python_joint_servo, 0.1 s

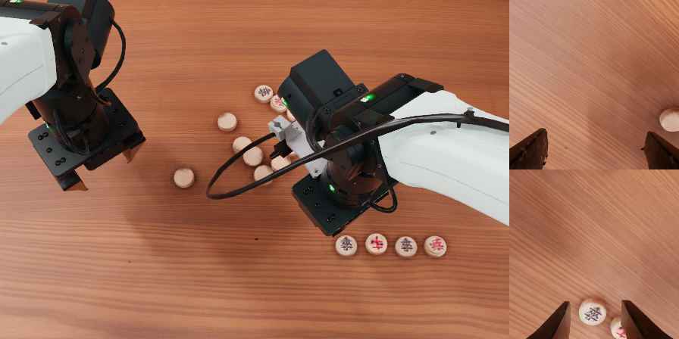R joints 36 97 61 -47 2 -3, 262 -69 62, 12 4 -99, 62 -79 4, 34. L joints -8 100 69 -59 0 -45, 302 209 85, 0 0 -100, 61 -79 0, 57. Camera -7 20 707, 44 1 -90, 1 -100 0
right.servo_j([0.632, 1.701, 1.066, -0.812, 0.031, -0.056])
right.gripper.move(0.034)
left.servo_j([-0.143, 1.740, 1.198, -1.034, 0.002, -0.784])
left.gripper.move(0.057)

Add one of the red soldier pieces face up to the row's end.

right.servo_j([0.646, 1.789, 1.235, -0.689, -0.022, -0.080])
right.gripper.move(0.043)
left.gripper.move(0.058)
